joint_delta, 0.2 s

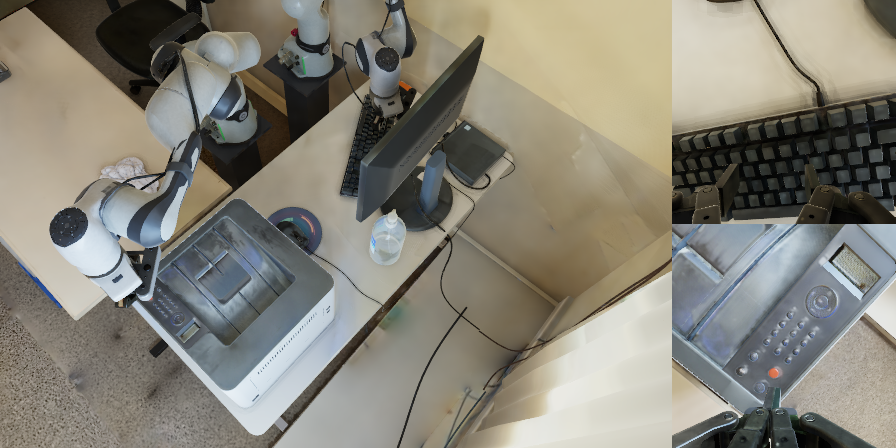R joints -32 46 -48 -57 31 91 -110, 396 -822 319, 0 0 -100, 64 -76 0, 0. L joints 7 3 -22 -149 14 144 -45, 394 119 81, -8 15 -99, 28 -94 -17, 58. Camera 1007 -816 1449, -30 35 -89, 75 67 0

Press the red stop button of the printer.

R531491498429497549491501 L535388538402575469605501
